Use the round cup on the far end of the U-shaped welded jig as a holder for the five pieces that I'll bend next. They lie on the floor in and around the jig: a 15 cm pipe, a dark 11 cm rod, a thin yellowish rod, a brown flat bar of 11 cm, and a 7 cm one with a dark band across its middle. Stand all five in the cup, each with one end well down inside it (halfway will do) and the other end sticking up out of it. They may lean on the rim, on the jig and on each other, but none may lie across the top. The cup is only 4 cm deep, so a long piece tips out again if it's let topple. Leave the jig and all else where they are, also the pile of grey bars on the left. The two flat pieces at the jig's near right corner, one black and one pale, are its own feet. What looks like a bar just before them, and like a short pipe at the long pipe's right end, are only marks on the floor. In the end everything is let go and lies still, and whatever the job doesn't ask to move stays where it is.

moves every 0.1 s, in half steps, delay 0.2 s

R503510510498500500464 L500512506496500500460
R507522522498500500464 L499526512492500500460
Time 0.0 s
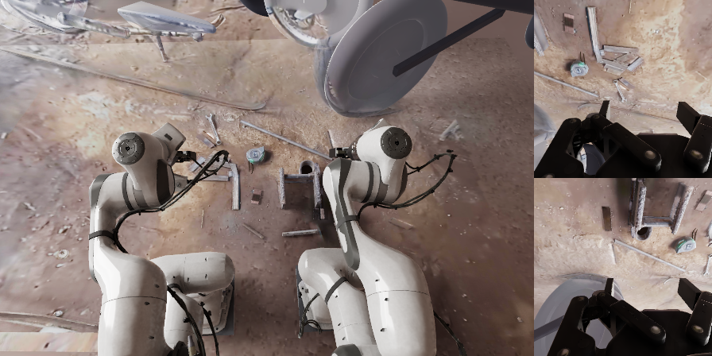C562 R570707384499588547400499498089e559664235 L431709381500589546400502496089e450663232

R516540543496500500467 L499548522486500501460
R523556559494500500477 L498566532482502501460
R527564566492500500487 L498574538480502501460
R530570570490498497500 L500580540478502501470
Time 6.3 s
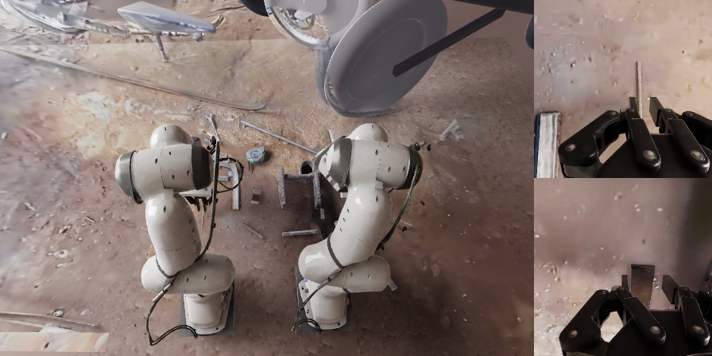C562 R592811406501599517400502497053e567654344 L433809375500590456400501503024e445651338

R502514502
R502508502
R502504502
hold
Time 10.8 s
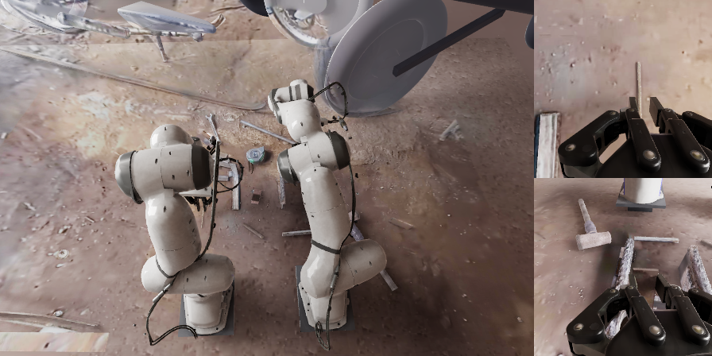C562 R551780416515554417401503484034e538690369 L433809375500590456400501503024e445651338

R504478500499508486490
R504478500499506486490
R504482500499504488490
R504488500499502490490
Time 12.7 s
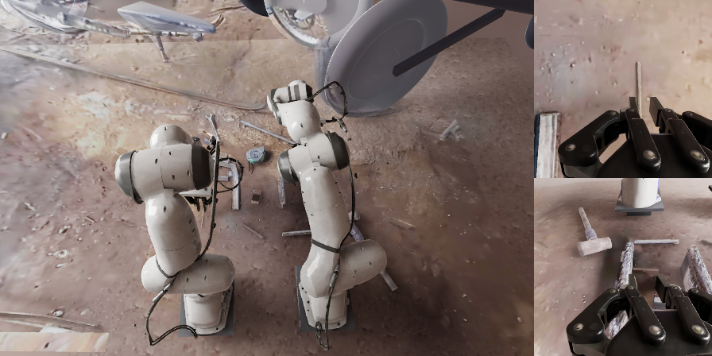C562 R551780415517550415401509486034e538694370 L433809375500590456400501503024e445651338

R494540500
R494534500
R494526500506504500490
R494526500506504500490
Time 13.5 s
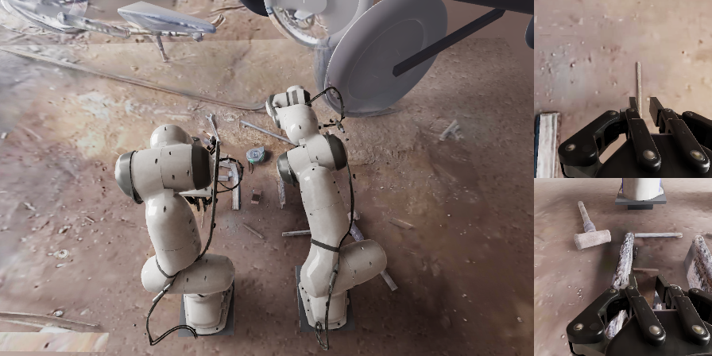C562 R551787415518551416402509485034e538697371 L433809375500590456400501503024e445651338

R494518496
R494514496
R494512498504506500490
R494512498504506500490
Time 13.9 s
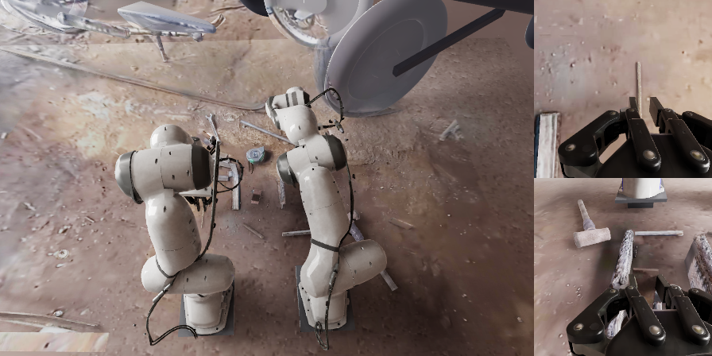C562 R550788415518551416402509484034e537697371 L433809375500590456400501503024e445651338

R494510496
R494506496
R496502496
R496498498
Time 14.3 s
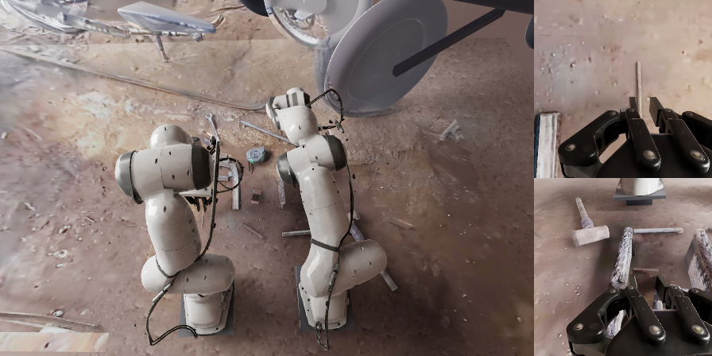C562 R550790415517552416401510486034e538697371 L433809375500590456400501503024e445651338

R498494498
R498492500
R500494500
hold
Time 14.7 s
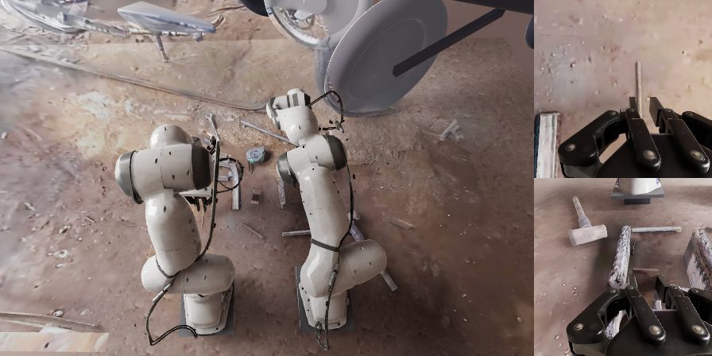C562 R550791414516552416401509487034e538697371 L433809375500590456400501503024e445651338

hold
hold
hold
hold
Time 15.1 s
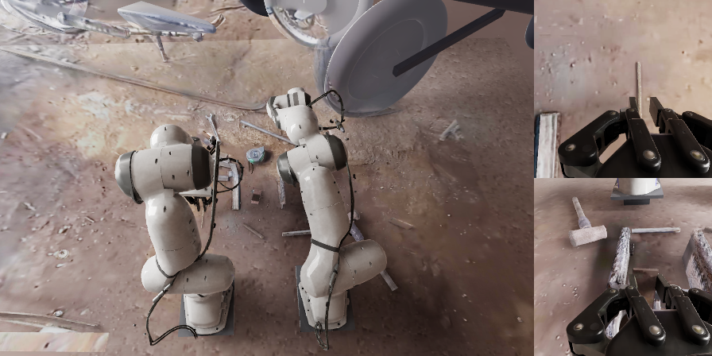C562 R550790414516552416401509487034e538696371 L433809375500590456400501503024e445651338

hold
R500500500500498500521
R500500500500498500521
R500500500500498500521
R500500500500498500514
R500500500500498500505
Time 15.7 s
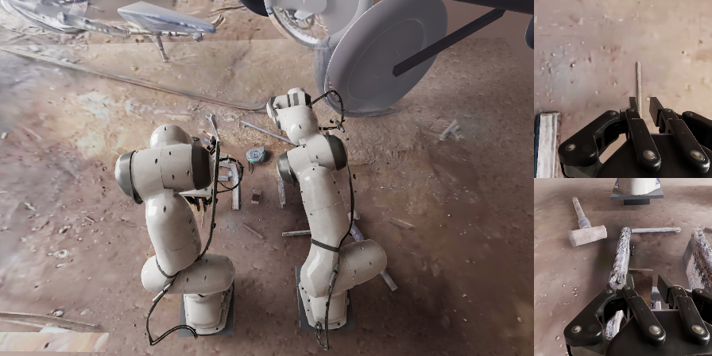C562 R550790414516552416401509487045e538696371 L433809375500590456400501503024e445651338

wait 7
R499492510
R497484518
R477464525504502500500
R458446528506506500500
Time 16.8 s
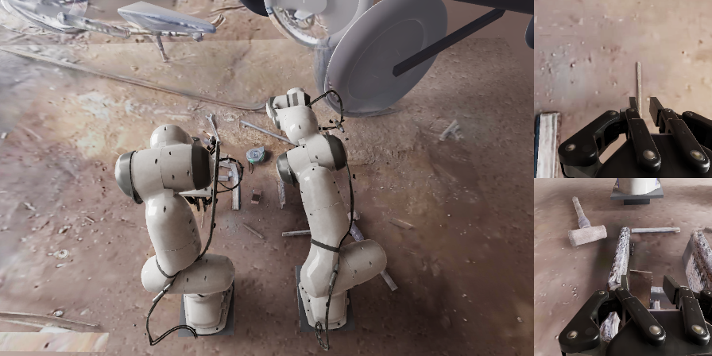C562 R549790415516553416401509487055e537696371 L433809375500590456400501503024e445651338

R433442510510510501500
R414444493512514503500
R409452477514516503500
R406470463516518503500
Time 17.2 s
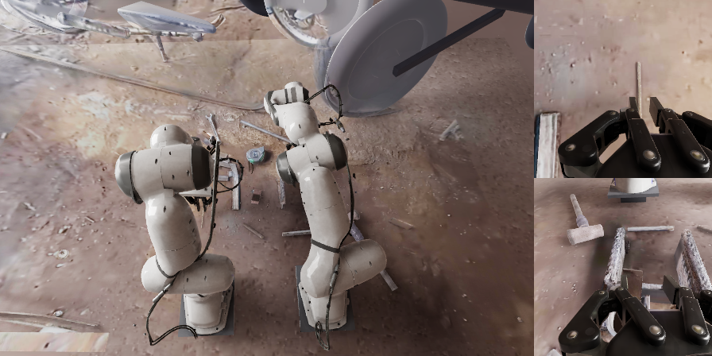C562 R544784418515557419401509488055e537693370 L433809375500590456400501503024e445651338

R404484455516518503500
R403490449516520503500
R403498445516520503500
R403502445518522505500
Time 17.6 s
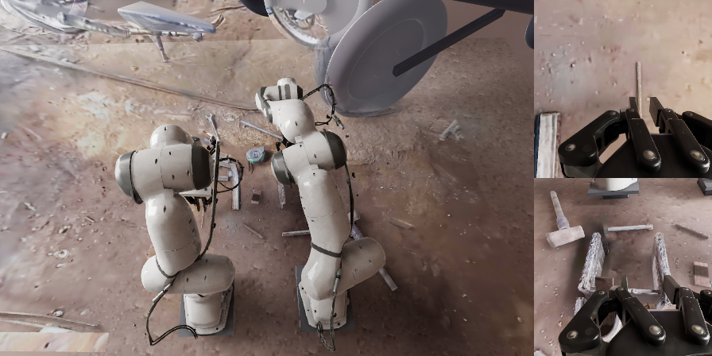C562 R531780415509564423400508495055e533683364 L433809375500590456400501503024e445651338

R403506445518522505500
R430502456512518503500
R432510458512518503500
R428520462512518505500
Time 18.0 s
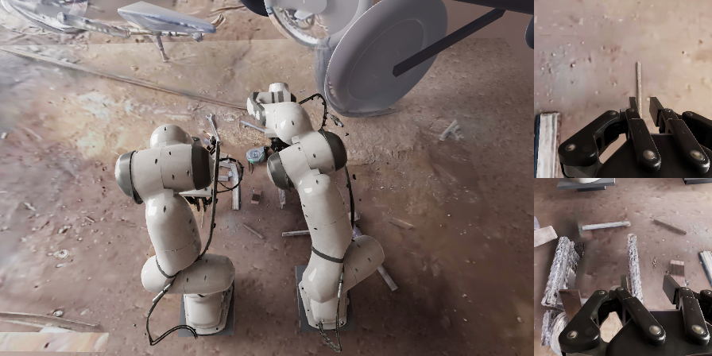C562 R517781409503571429400506503055e530673357 L433809375500590456400501503024e445651338

R422530462514520505500
R422544462512518505500
R426554464512518503500
R432560468510516503500
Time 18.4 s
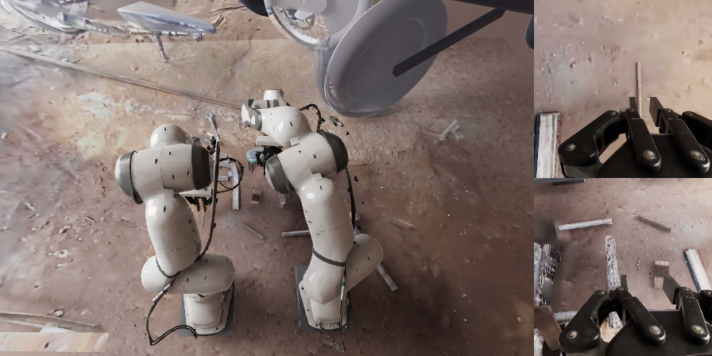C562 R508785404497575434401504509055e528668352 L433809375500590456400501503024e445651338

R451542479508514502500
R463540486506512502500
R468538492504510502500
R470538494502510502500
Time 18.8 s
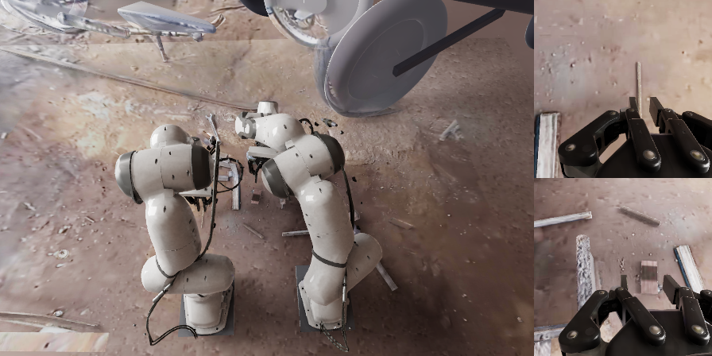C562 R499794400493579439401502514055e526666349 L433809375500590456400501503024e445651338

R472536497502510500500
R474536499502508500500
R476532501500508500500
R478530503500506500500
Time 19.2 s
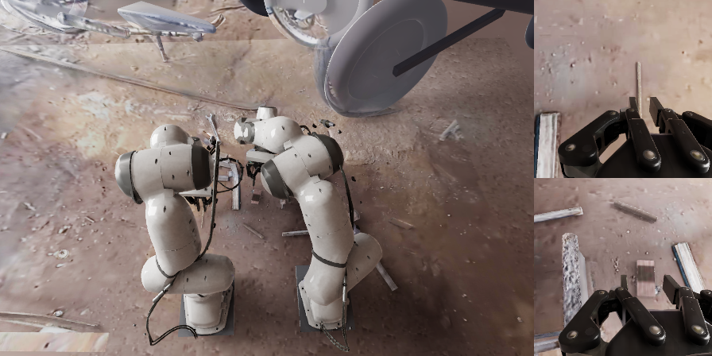C562 R497798398491580441401501516055e525667349 L433809375500590456400501503024e445651338

R480530503500506500500
R482530505500506500500
R482530505500506500500
R482526505498506500500
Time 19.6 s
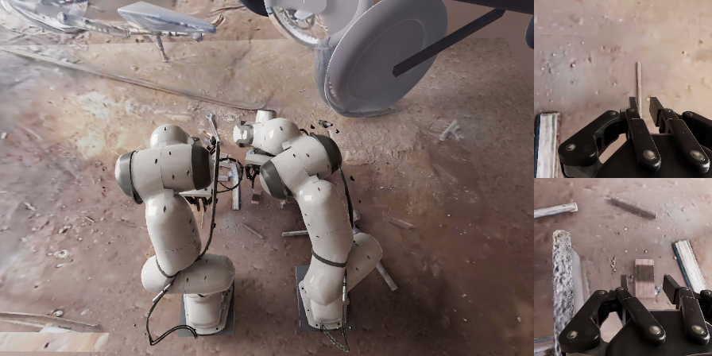C562 R496802397490581442401500517055e525668350 L433809375500590456400501503024e445651338

R484520505
R484516505
R484512507
R483510509
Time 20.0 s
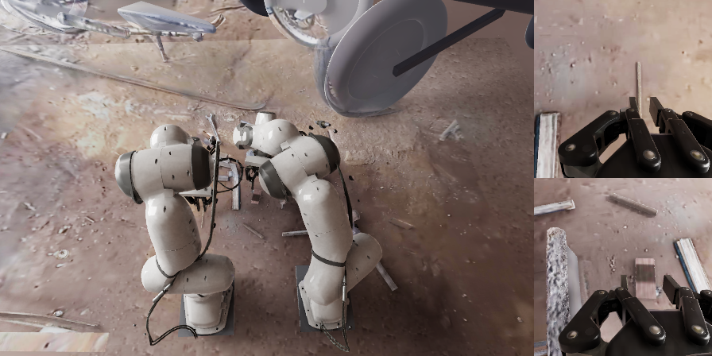C562 R495804397490581442402501518055e524669350 L433809375500590456400501503024e445651338

R483510509
R483510509
R485510509
R489508509
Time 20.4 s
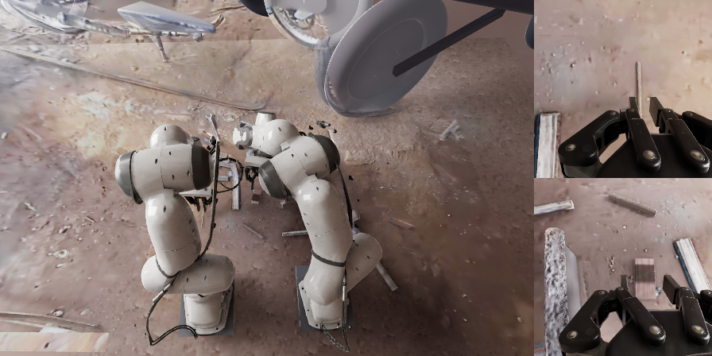C562 R495804397489581442402500518055e524669350 L433809375500590456400501503024e445651338

R493504510
R498500508
R500498504
R502496500
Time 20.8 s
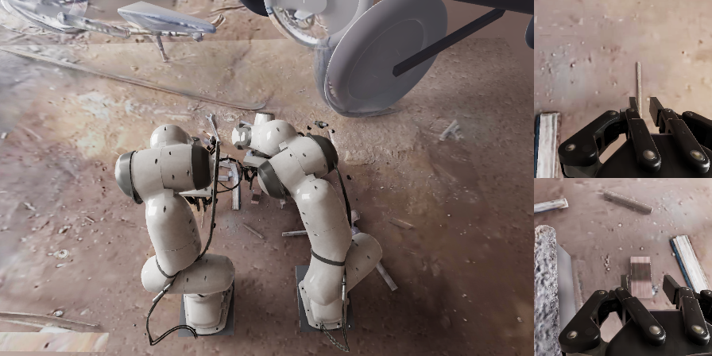C562 R493806398489581442402501520055e523670351 L433809375500590456400501503024e445651338

R502496496
R502496496
R502496496
R500496494
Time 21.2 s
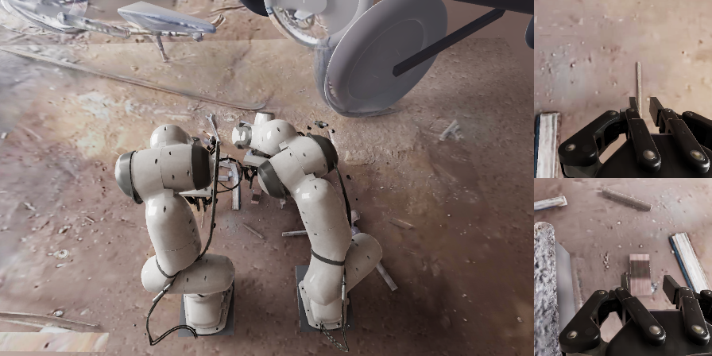C562 R493806398489581442402501520055e523671352 L433809375500590456400501503024e445651338

R500496496
R500496496
R500496498
hold
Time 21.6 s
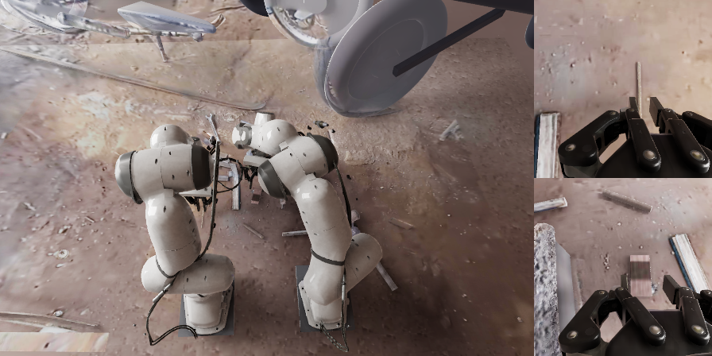C562 R493806398489580442402501520055e523671352 L433809375500590456400501503024e445651338

hold
R502510500
R502520500
R502526498502502500500
R502532500
R502536502
R502530504
R500530506
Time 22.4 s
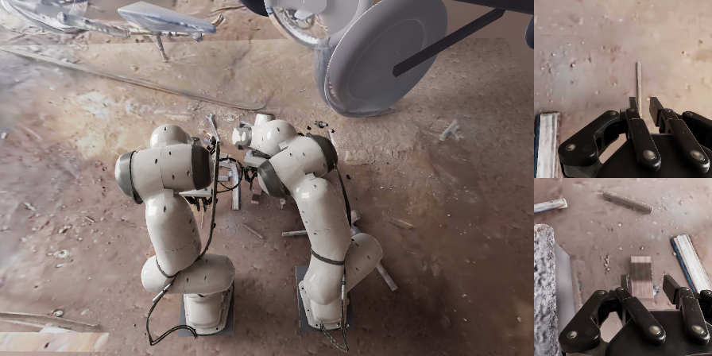C562 R493807397489580441402501520055e523672352 L433809375500590456400501503024e445651338

R500530506
R500534508
R500530508
R500526508
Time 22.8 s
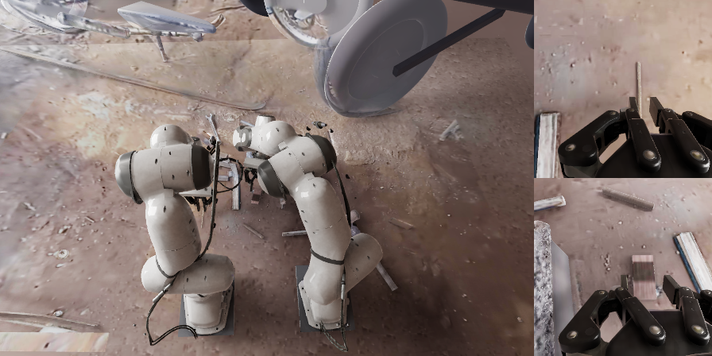C562 R494810397489580441402502521055e523673353 L433809375500590456400501503024e445651338

R497520510
R497516510
R498514508
R500510506
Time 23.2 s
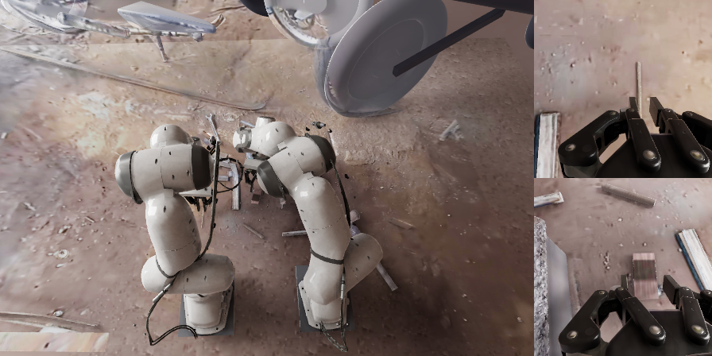C562 R494812397488580441402502522055e523674353 L433809375500590456400501503024e445651338

R500506504
hold
hold
hold
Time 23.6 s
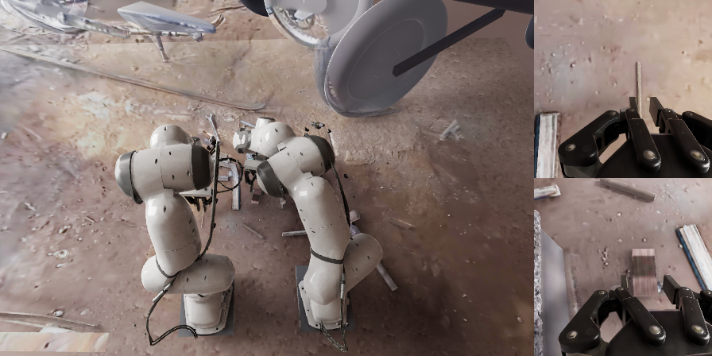C562 R493813398488581442402501521055e522674354 L433809375500590456400501503024e445651338

hold
hold
R500498498500500500460
R500498498500500500460
R500498498500500500460
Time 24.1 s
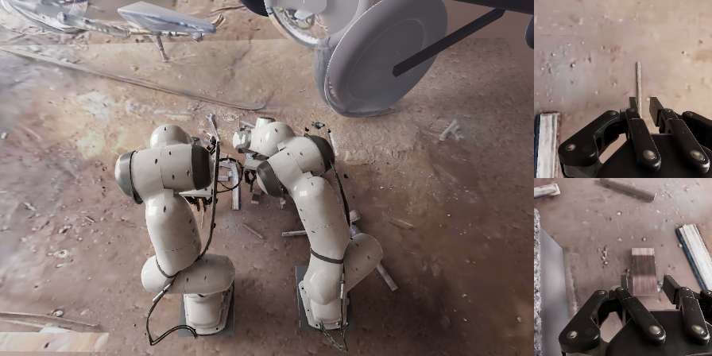C562 R493813398488581442402500521053e522675354 L433809375500590456400501503024e445651338

R500498498500500500460
R502498498500500500466
R502498498500500500466
R502498498500500500466
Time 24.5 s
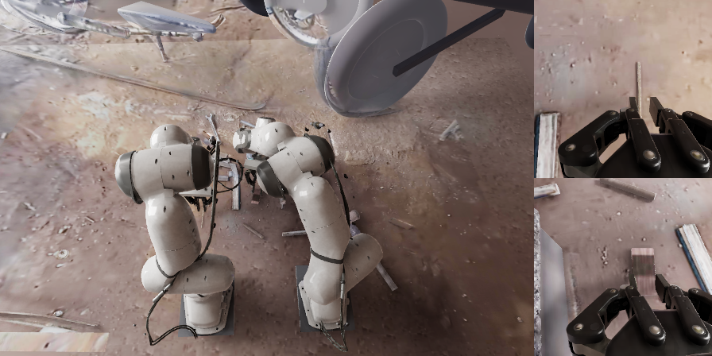C562 R493813398488581442402500521034e522675354 L433809375500590456400501503024e445651338

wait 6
R504484498498502498490
R506468500498506496490
R514438503499516488490
R522408505497526480490
R534392504495534472490
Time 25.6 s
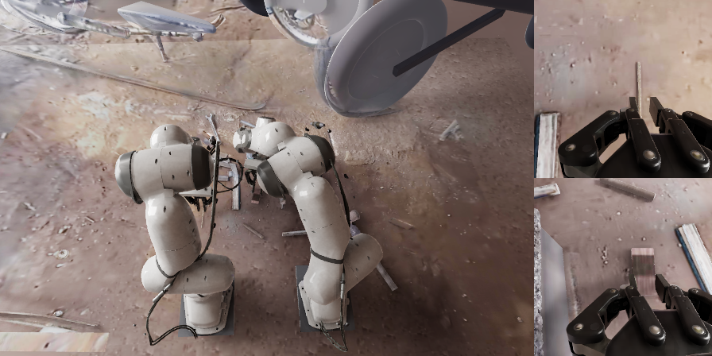C562 R493813398488581443402500522034e523674354 L433809375500590456400501503024e445651338

R542388502496540466490
R546396498496542460490
R546406494494544458490
R546418492494546458490
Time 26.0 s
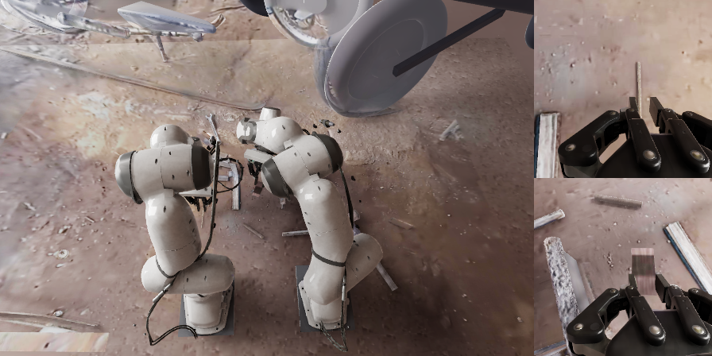C562 R497800402486582444408510538034e526667350 L433809375500590456400501503024e445651338

R546426494494546458490
R546438494496546458490
R546446496496546458490
R546452496496546458490
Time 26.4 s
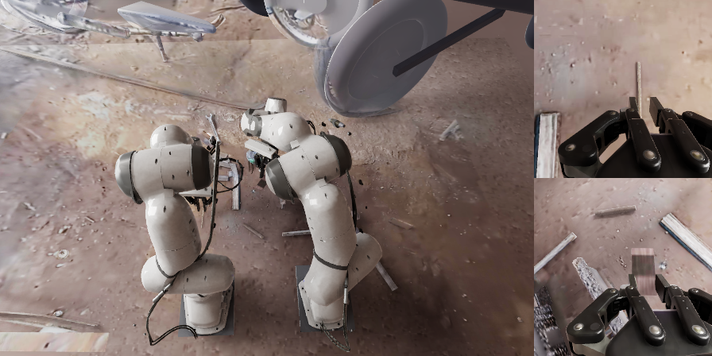C562 R503789404487583446423525558033e529661345 L433809375500590456400501503024e445651338

R544456496496546458490
R544458498496546460490
R544458498496548460490
R544458500496548460490
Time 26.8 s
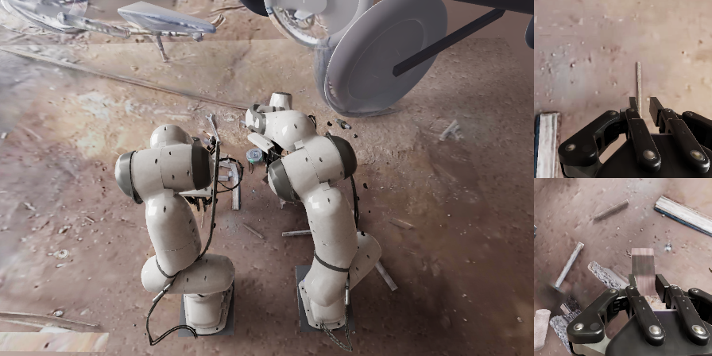C562 R509784406489585449444537574033e530658343 L433809375500590456400501503024e445651338

R544456500496548460490
R544456500496548462490
R542456500496548462490
R542456500498548462490
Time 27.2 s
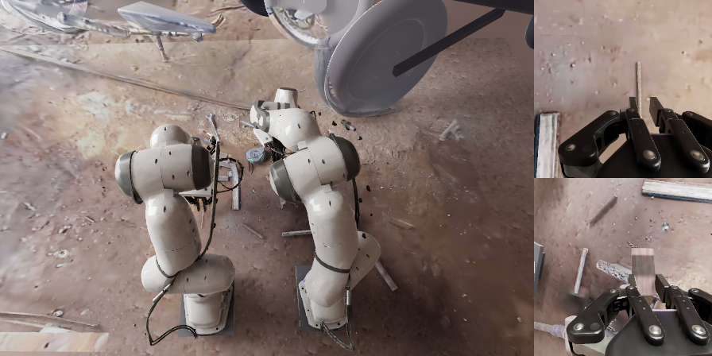C562 R515780408491587451471545584033e532656341 L433809375500590456400501503024e445651338

R542456500498548462490
R542456500498550462490
R540456500498550462490
R542460500498550464490
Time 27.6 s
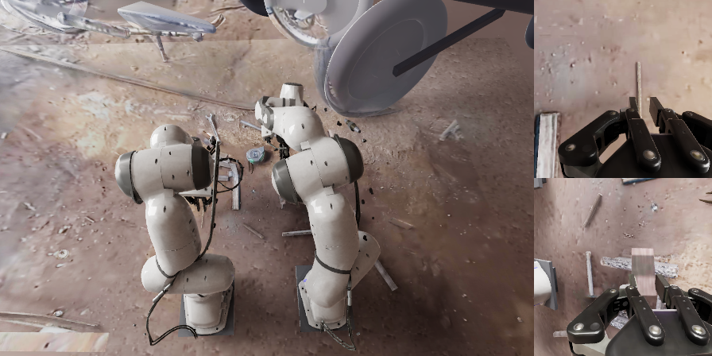C562 R521775411492588453500547588033e533655340 L433809375500590456400501503024e445651338

R540464500498550464490
R540472500500550464490
R540476502500550464490
R540484502500550464490
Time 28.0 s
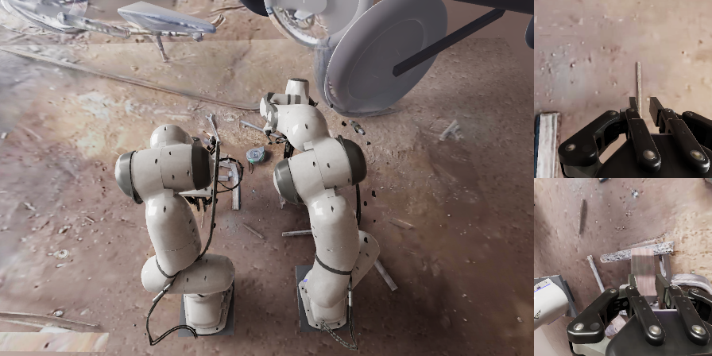C562 R527772413494589455530545584033e534654338 L433809375500590456400501503024e445651338

R540490504500550466490
R540498506502550466490
R542506508502550466490
R541512512504550464490
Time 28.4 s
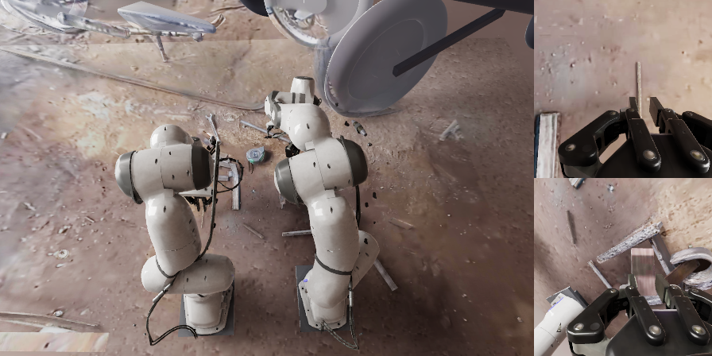C562 R532771414495590456556539573033e534653338 L433809375500590456400501503024e445651338

R541516516504550464490
R541518518504550464490
R541518518504550464490
R541518520506552464490
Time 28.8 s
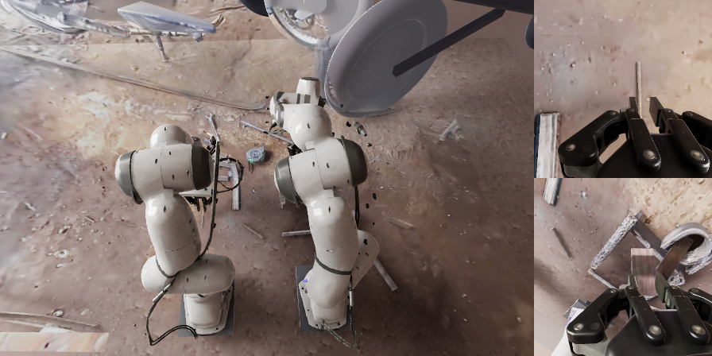C562 R538772415496591458578529556033e534654339 L433809375500590456400501503024e445651338

R539516520506552466490
R537520520506552468490
R535522522508554468490
R527528519507546474490e449532511
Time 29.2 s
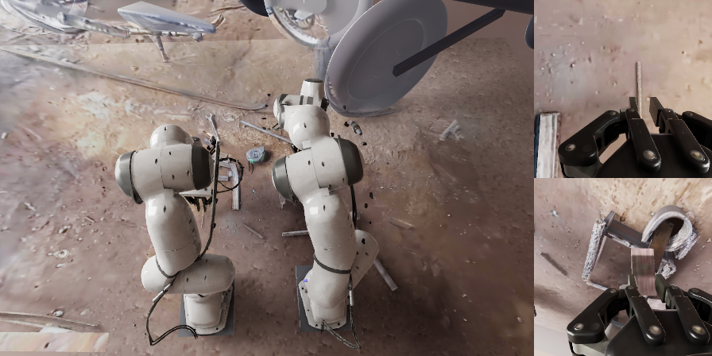C562 R545775417499592460593516534033e532656340 L433809375500590456400501503024e445651338

R519530517505538478490e441538511
R513528517505528480490
R509526517505522482490
R505520516505516486490
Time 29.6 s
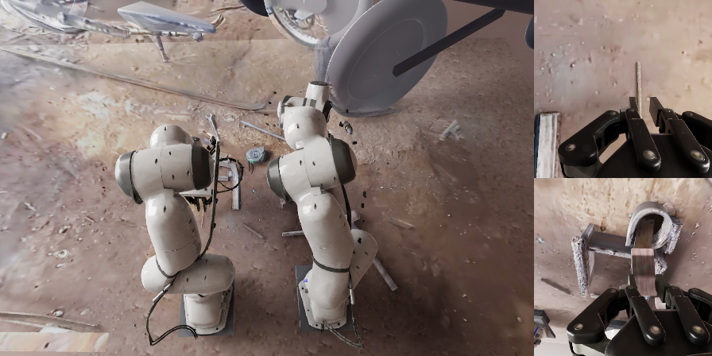C562 R550779419500592461599506513033e529658342 L433809375500590456400501503024e445651338

R505514516505514488490e446538505
R503510514505512490490e442540503
R503510514503508490490
R499512510500504492490
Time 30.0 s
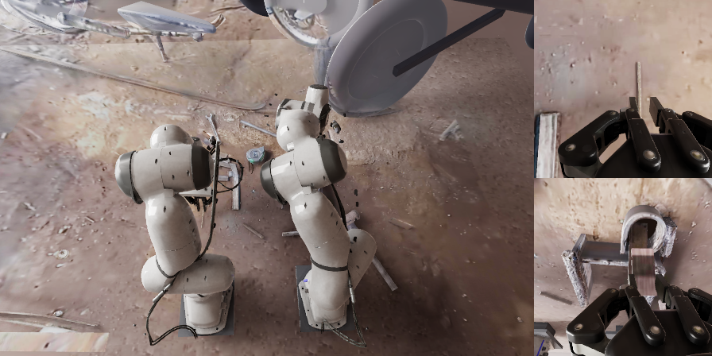C562 R551784420501593463600501505033e524662344 L433809375500590456400501503024e445651338

R500506508500502494490
R499498510e466526500
R497490512e472520499
R495488512
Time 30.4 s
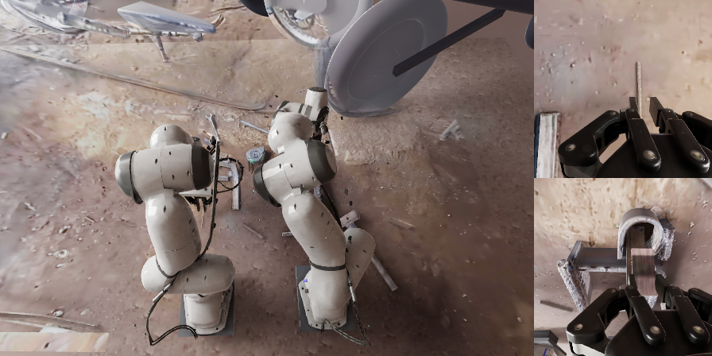C562 R552787420502593463600498501033e520666344 L433809375500590456400501503024e445651338

R494488508
R494488508
R494488508
R496492508
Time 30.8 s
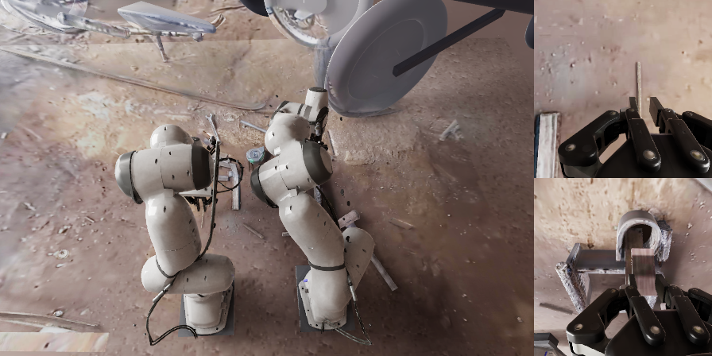C562 R552786420502593464600498500033e518667344 L433809375500590456400501503024e445651338

R498496506
hold
hold
hold
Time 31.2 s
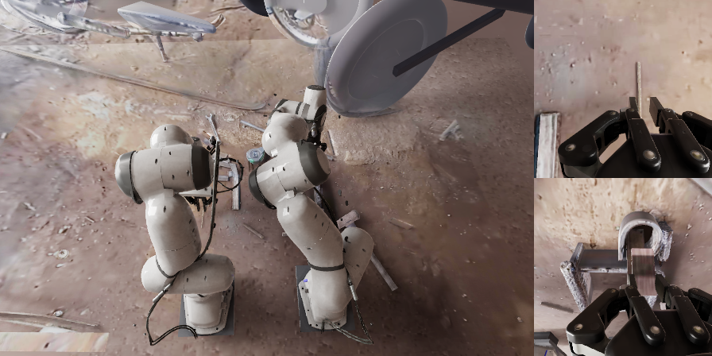C562 R551785421503593464600497501033e516668344 L433809375500590456400501503024e445651338

hold
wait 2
R500522502 L498514498
R500540506 L498524496
R502548508 L496530494500498500500
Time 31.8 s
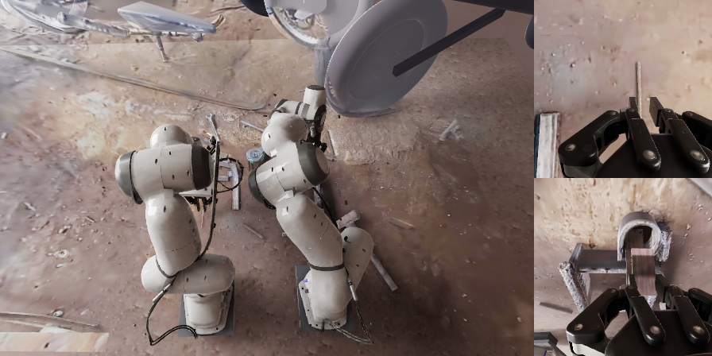C562 R552785421504593464600497501033e516669344 L433809375500590456400501503024e445651338

R501554512e477550525 L496534494
R503550518e473552525 L496536496
R503544520 L498534498
R505536518 L498530500
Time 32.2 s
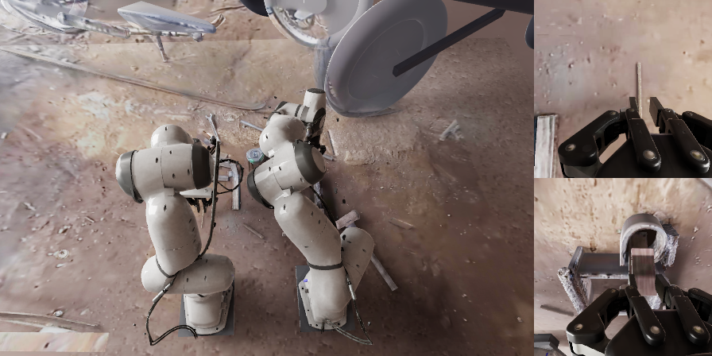C562 R551791421502593463600498500033e514672346 L433810374500590456400501503024e445652339

R505528516 L498528502
R503518512e481534511 L498524504
R503518510e481534509 L500522504
R506518508 L500522504
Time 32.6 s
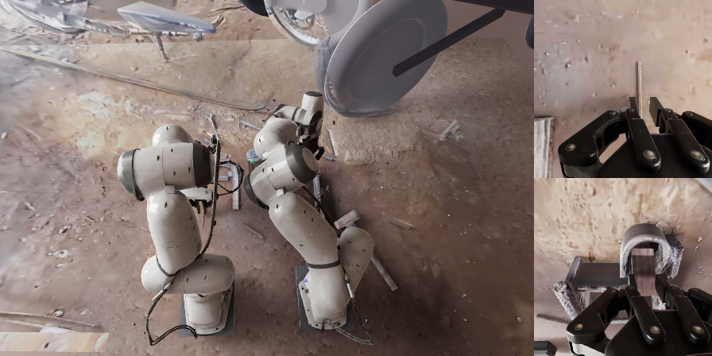C562 R551796423503593463600497501033e511677348 L433813374500590456400501503024e445653341

R506520506 L500524504
R504516504 L500524504
R502510502 L500522504
R502506502e488518501 L500520506
